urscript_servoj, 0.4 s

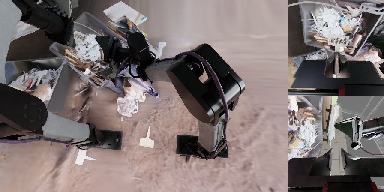R joints 42 121 66 56 -38 -99, 376 214 183, 17 99 2, -17 1 98, 30. L joints 16 97 93 -60 8 34, 367 327 187, 46 -2 -89, -31 -94 -14, 8. Camera 40 -7 573, 29 7 -95, 6 -100 -5
servoj([0.7361, 2.1186, 1.1601, 0.9794, -0.6706, -1.7304]) # right
rq_move(167) # right
servoj([0.2773, 1.6852, 1.6253, -1.0545, 0.1480, 0.5926]) # left
rq_move(232) # left

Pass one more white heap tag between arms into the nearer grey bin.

rq_move(166) # right
servoj([0.2782, 1.6143, 1.5664, -1.0854, 0.2488, 0.7332]) # left
rq_move(255) # left
